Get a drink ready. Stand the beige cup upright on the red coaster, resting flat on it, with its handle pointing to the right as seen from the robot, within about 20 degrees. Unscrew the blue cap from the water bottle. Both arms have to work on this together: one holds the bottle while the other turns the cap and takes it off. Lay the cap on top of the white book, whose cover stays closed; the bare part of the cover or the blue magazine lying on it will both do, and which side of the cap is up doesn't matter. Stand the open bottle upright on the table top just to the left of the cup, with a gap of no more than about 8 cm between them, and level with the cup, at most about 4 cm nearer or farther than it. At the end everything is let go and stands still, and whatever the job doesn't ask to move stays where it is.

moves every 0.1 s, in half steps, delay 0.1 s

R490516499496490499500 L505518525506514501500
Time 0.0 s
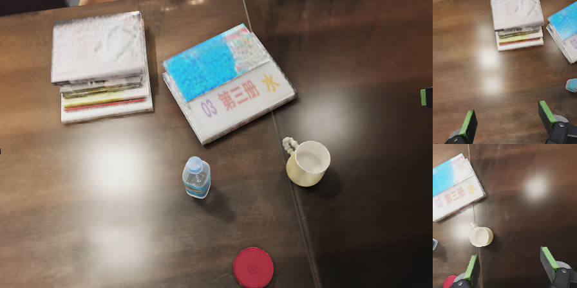C566 R590616325490588547599503515087e600573175 L413614301492587549599500515088e452572154

R480534495492480499500 L510534548510526501500
R484526500494486501500 L511532542508520497500
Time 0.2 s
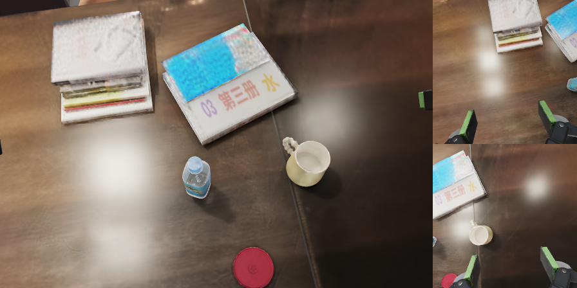C566 R589618325489589544598503519087e601572176 L414615303494585552600501509088e450571155

R488520500496486501494 L509528540508520497500
R486526498494482499494 L508526543512528502500
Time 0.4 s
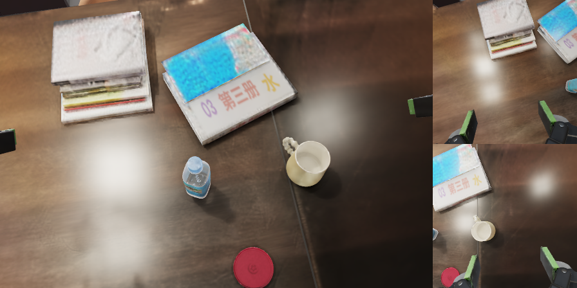C566 R587620325486590542597503525087e604571178 L415619308499584554600500501088e445568157

R484528498494484499495 L509534540510522497500
R484526502494484499500 L514536544511524495500
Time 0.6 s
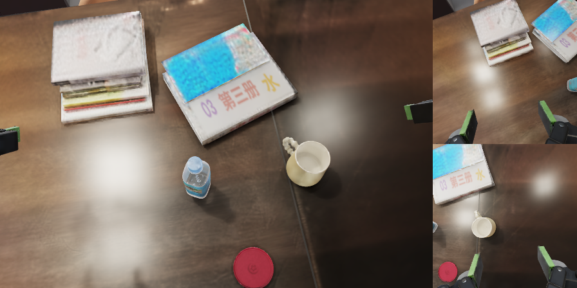C566 R586624324484591539595504531081e605570179 L416622312504582557600500492088e440567159

R484530498494480497500 L512532544514530498500
R488526498494486499500 L510530534510522497500
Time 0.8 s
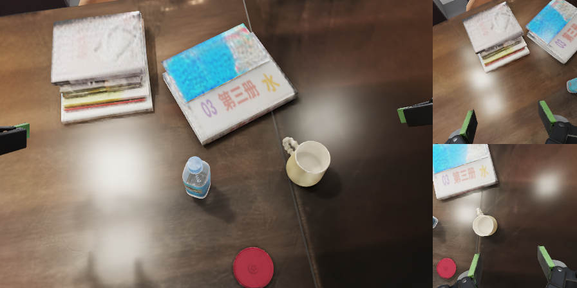C566 R584626324482592536593503537081e607569181 L417625316510580560599501483088e434564162

R484524500496486499494 L514534532508520497500
R484530498494480497494 L514528528510528497500
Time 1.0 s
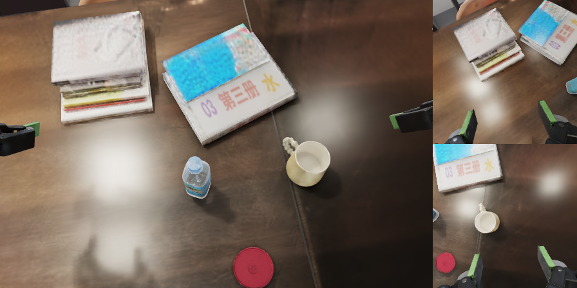C566 R582629324481592533591504542080e609568183 L419629320516577561597500475088e427562166

R476542495490476497492 L522546531513536492500
R476540501490476497500 L532550532515538490500
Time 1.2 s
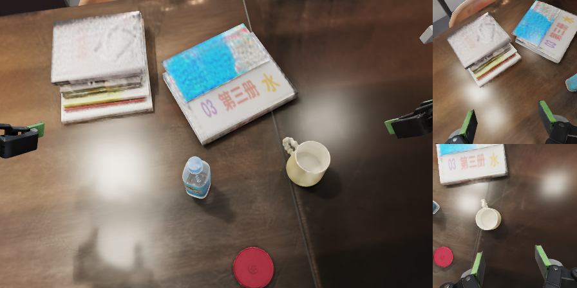C566 R580633323479594529587504549075e610566185 L420633322523575562593500464088e420562169

R480538499492476497495 L535546523515536492500
R480538499492476497500 L535546513515536492500
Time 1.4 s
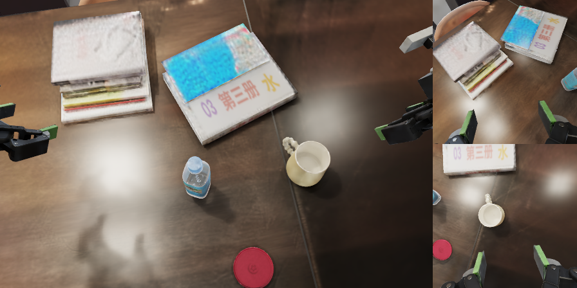C566 R578637322478595524582505557072e612564189 L424638325534571562587500451088e409563173

R480540499495476495495 L540544505513534490500
R478540499495476495500 L542542500512532487500
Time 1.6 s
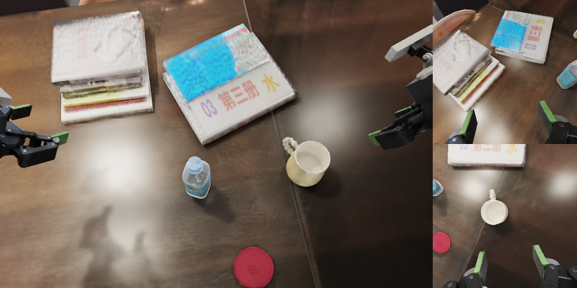C566 R576641322478596519577505564069e614561193 L428643326544567560580501440088e400566177

R480538499495478495494 L547542492511532489500
R480536499493478495500 L552542487509534489500
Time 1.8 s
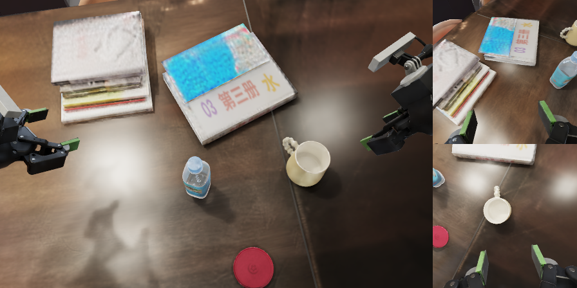C566 R573645321478596515571505570066e614559197 L433648325553563557573500431088e392570179

R488522502496486497500 L534526490507522493500
R486524502496484497500 L532524490505520493500
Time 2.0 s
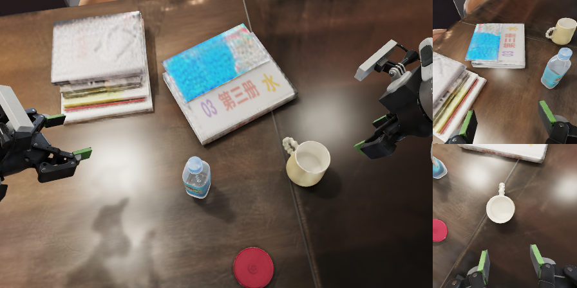C566 R571649321479597511566506575063e615557201 L438652324562559552565500424088e386574182

R484530498497478496500 L541530483507524493500
R478542495493478493494 L555542477508530489500
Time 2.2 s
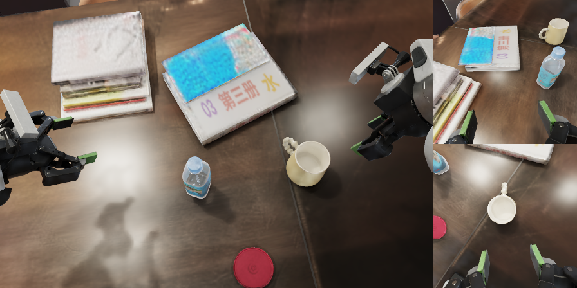C566 R570651321479597509561506579063e615556204 L442654322567557548559500419088e383577183

R480538501495480493494 L555540483508530487500
R490522503497486496495 L534528486503522492500
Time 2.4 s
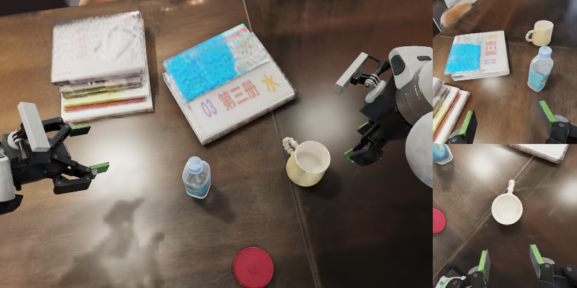C566 R568656320481598505554506584059e614553209 L448659319574553542549500413088e378581186

R486524500497484496500 L531530492503524490500
R484532500497480494500 L542538489506530489500
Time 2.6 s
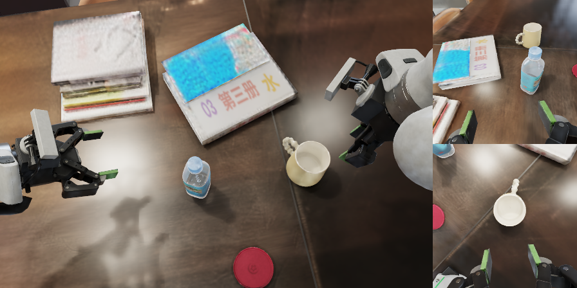C566 R566658320483599502549507587057e613552212 L452662318579550536542500409088e374585190

R486526500497486496500 L535530495504522488500
R485526504499486496494 L529528506503520490500
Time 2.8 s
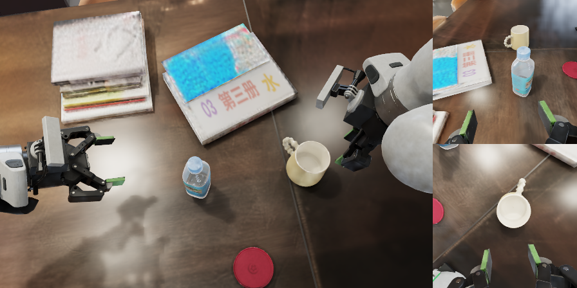C566 R565662320485599500544507590057e613551216 L456665316584546528532500405088e370588195

R486528500497480494494 L531532496503526492500
R478542497495476491493 L540550499502536486500
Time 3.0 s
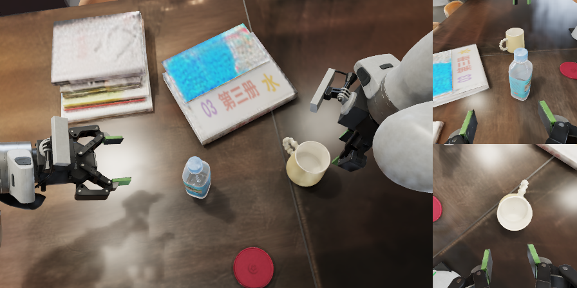C566 R563664319487599498538507592053e611549219 L459668316587543522525500403088e367592201

R475542503497476492500 L543550512502536484500
R488522502499486496500 L525532511501522492500
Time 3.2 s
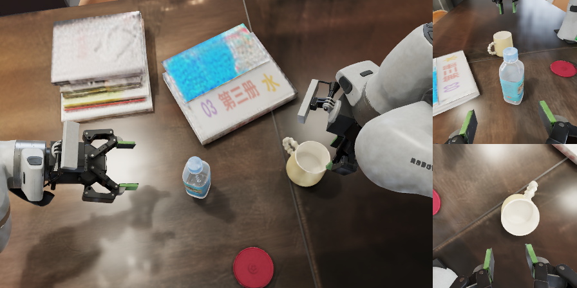C566 R561669319490599495530507595049e609548224 L464673316592538511512500401088e364597209

R490518501499488496500 L515526508501518494500
R490520499499486496500 L515522496501520492500
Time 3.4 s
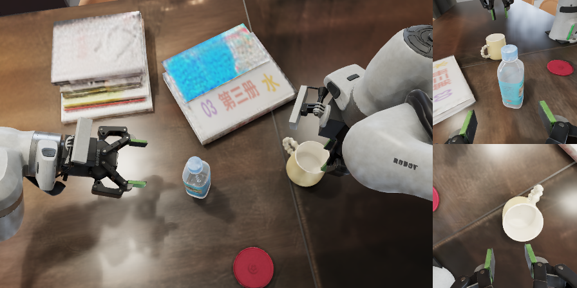C566 R560671319492600494525507597048e607547228 L467676317593536504504500400088e362601218

R486526500499486494500 L520532503499522490500
R492516503501492496500 L518524515499514494500
